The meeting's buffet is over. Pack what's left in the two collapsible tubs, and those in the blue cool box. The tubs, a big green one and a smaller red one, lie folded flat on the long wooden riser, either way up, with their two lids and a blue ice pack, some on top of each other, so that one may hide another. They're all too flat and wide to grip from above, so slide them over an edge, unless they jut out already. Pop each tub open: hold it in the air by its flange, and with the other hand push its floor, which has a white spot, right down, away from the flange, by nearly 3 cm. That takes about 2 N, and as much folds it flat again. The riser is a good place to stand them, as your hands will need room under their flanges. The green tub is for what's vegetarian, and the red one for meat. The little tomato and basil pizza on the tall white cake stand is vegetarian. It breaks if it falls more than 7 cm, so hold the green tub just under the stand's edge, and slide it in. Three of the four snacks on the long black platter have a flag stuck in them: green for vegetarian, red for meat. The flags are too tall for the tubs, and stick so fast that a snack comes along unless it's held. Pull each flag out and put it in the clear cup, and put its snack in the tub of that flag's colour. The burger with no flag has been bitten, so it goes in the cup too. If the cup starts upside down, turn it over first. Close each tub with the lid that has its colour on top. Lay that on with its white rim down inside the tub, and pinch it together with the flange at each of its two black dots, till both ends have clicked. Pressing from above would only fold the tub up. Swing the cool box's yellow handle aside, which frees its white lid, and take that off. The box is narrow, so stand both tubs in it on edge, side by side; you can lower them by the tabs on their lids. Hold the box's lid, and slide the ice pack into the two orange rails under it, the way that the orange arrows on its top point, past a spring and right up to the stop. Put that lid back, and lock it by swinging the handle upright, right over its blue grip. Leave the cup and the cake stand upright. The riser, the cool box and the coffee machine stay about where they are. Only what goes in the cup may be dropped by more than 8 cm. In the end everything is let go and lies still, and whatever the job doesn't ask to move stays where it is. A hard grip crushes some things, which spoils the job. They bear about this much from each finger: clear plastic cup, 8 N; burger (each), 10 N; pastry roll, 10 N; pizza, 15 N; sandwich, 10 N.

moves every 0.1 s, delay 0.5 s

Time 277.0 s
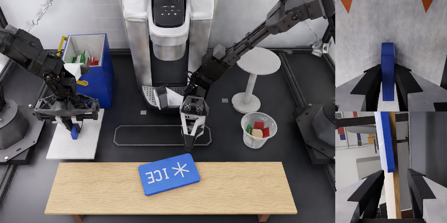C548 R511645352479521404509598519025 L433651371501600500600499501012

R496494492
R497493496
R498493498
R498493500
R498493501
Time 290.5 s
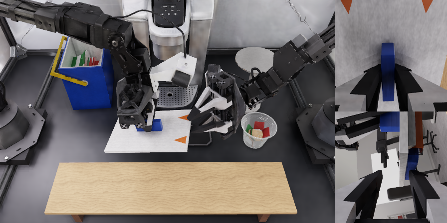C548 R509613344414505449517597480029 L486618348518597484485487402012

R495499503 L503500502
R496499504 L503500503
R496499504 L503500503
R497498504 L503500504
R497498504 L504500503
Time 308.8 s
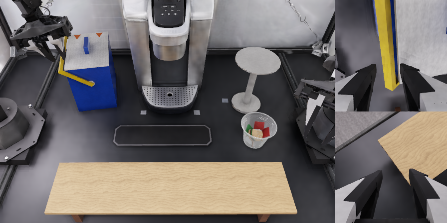C548 R568615339461572442420504559029 L419621412525597500597475508027

L500506497502496476500
L500505498501496475500
L501505497501497477500
L502504497501498479500
L506505497500499486500
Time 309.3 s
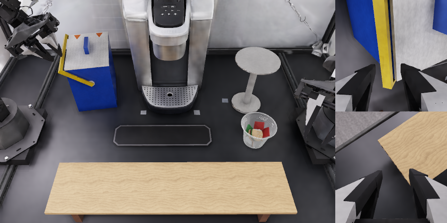C548 R568615339461572442420504559029 L418620412549587506586450508027

L509506498498500491500
L510506498498501495500
L509506498499501497500
L507504497
L505503497
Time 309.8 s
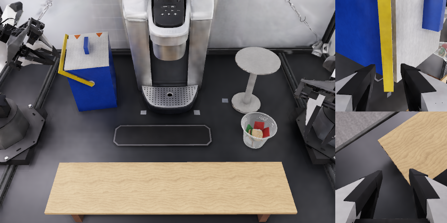C548 R568615339461572442420504559029 L417623412575564515564423508027

L504502497
L504502497
L504502497
L503501497
L501501498
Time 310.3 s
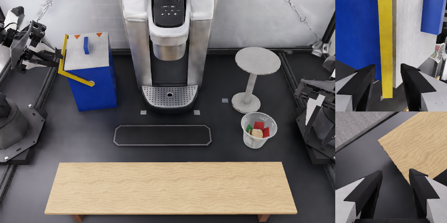C548 R568615339461572442420504559029 L419624412578561515560421509027

hold
hold
hold
hold
L502498500499500503500
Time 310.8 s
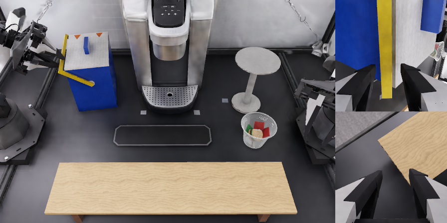C548 R568615339461572442420504559029 L420625412579560514559420509027

L503498501498500507500
L505495502498501510500
L505491505500500511500
L505490505501500511500
L506490506502500511500
L506489506502500511500
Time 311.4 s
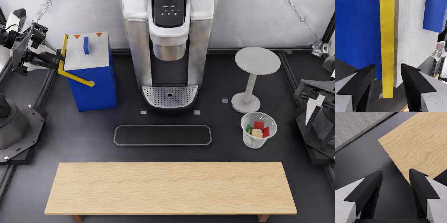C548 R568615339461572442420504559029 L421625411578561513560421511027

L506488506502500511500
L506488507502500511500
L507489507502501511500
L507489507502500509500
L507489507502500508500
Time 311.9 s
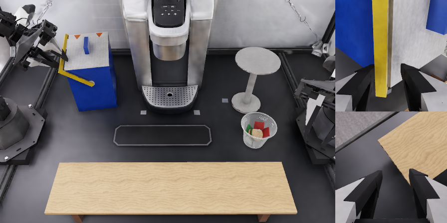C548 R568615339461572442420504559029 L423624410567574509573433515028

L505490507503500505500
L503492507503500502500
L501493506503499500500
L501493506503499500500
L501493506
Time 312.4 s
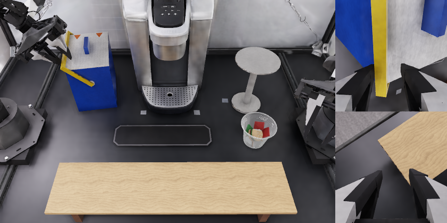C548 R568615339461572442420504559029 L425622411554584506583446515028

L501493506503499499500
L501495504
L500497503
L500497502
L501498501
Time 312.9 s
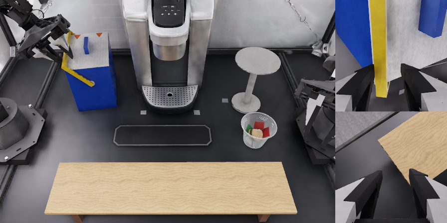C548 R568615339461572442420504559029 L426621411551586506585449514028

L500499501
hold
hold
hold
L503499501499499504500
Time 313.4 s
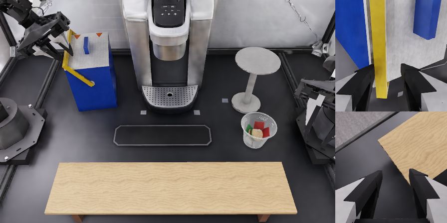C548 R568615339461572442420504559029 L426620412551586507584448514028

L506497501498499509500
L512496500497501515500
L515496500497502520500
L517496501497503523500
L517497501497503523500
L515498501497502523500
L514498502497501522500
L512499502498501520500
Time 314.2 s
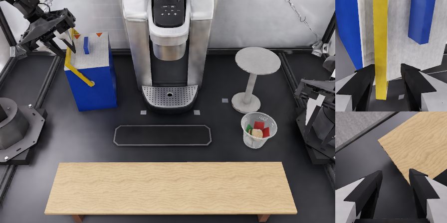C548 R568615339461572442420504559029 L428618413541591507589459518028

L511499502498501518500
L508499501499501515500
L506500501499501513500
L502500500500500508500
L500499500500500504500
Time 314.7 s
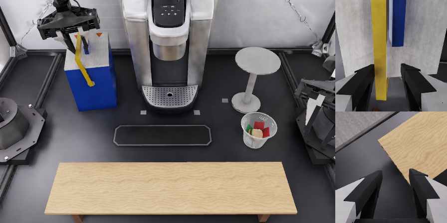C548 R568615339461572442420504559029 L436617414509600500598491517028

L498499500
L497499500
L497498500
L497499499
L497499500
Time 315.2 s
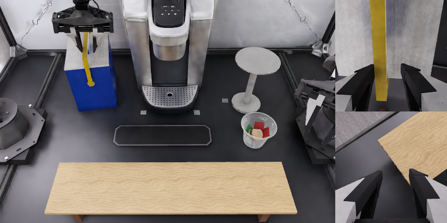C548 R568615339461572442420504559029 L440617415492600498598509516028

hold
hold
hold
L500491500
L501483499
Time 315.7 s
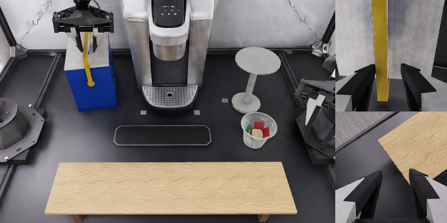C548 R568615339461572442420504559029 L440617415490600498598510516028

L499473490
L496468480
L490468465
L486471455
L487479460
L489488470
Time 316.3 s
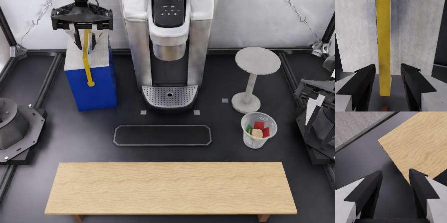C548 R568615339461572442420504559029 L439613415490599498598511517028

L493497484
L495502493
L498505498
L498505499
L498505499
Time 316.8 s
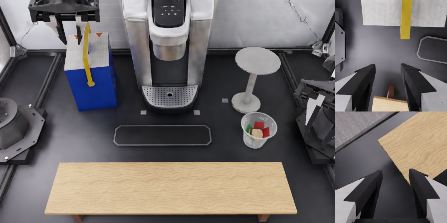C548 R568615339461572442420504559029 L436601401492600500598508516028

L498505498
L500504499
L500502500
hold
hold
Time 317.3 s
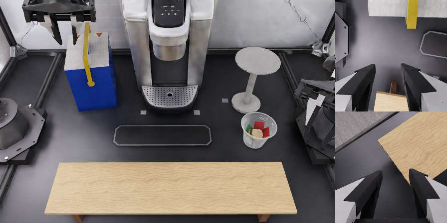C548 R568615339461572442420504559029 L434599398492600499598508516028

hold
hold
hold
hold
hold
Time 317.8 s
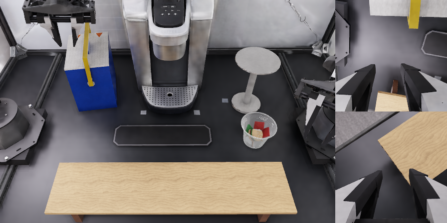C548 R568615339461572442420504559029 L434600398491600499598509516028

hold
hold
hold
hold
hold
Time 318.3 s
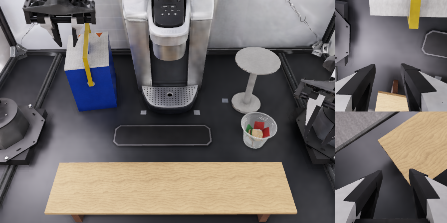C548 R568615339461572442420504559029 L434600398490600498598510516028

hold
hold
hold
hold
hold
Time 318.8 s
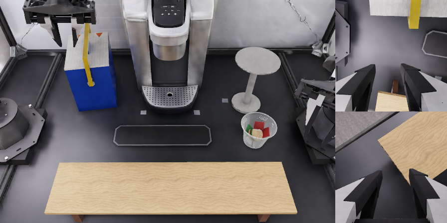C548 R568615339461572442420504559029 L434600398490600498598510516028

done
